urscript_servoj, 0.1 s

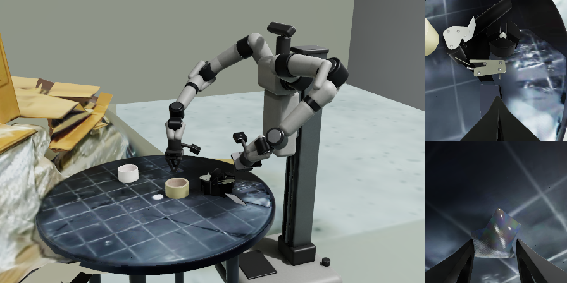R joints -54 29 -72 -82 -37 -16 -65, 446 -60 45, 2 0 -100, 42 91 1, 42. L joints -32 99 -61 -116 27 -24 -49, 283 249 142, 3 -71 -70, -100 -3 0, 0. Camera 919 1697 827, -32 -88 -34, -94 34 0
servoj([-0.9478, 0.4997, -1.2634, -1.4263, -0.6405, -0.2838, -1.1364]) # right
rq_move(137) # right
servoj([-0.5593, 1.7361, -1.0660, -2.0208, 0.4792, -0.4150, -0.8525]) # left
rq_move(255) # left

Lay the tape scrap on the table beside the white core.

servoj([-0.9175, 0.4508, -1.1637, -1.2751, -0.6173, -0.2284, -1.1461]) # right
rq_move(146) # right
